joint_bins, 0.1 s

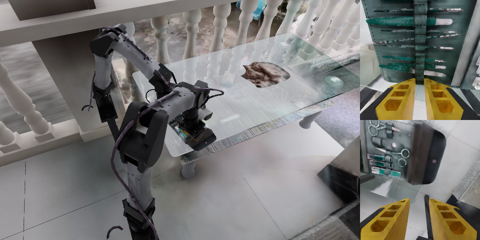R joints 37 103 81 -61 2 12, 289 -101 99, 11 5 -99, 42 -91 0, 29. L joints -43 109 69 -52 -5 -58, 249 100 17, 4 9 -100, 25 -96 -8, 12. Camera 39 -555 791, 26 59 -76, 92 -40 0

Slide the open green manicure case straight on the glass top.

128 128 128 128 128 128 76 128 130 131 127 129 127 0
